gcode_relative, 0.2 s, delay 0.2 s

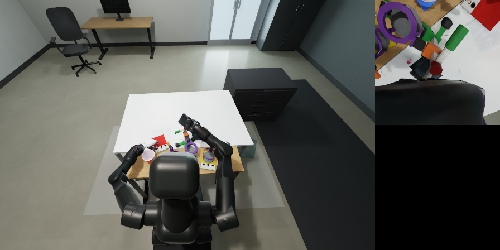R 609 -5 264, 17 -6 -98, 52 85 4, 0, tips -52 101 162, -55 120 172, -50 91 113, -69 94 108, -86 95 101. L 546 238 28, -7 -29 -95, 88 -47 8, 13, tips -5 121 150, -4 160 159, 16 107 102, 27 112 103, 43 113 105. Camera -95 -35 1141, 63 1 -78, 2 -100 0

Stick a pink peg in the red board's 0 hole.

T2 G91 G1 X0.0 Y-0.3 Z0.0 A0.0 B0.0 C0.0 S38.2
T2 M100 (index) 0.0 3.8 0.6
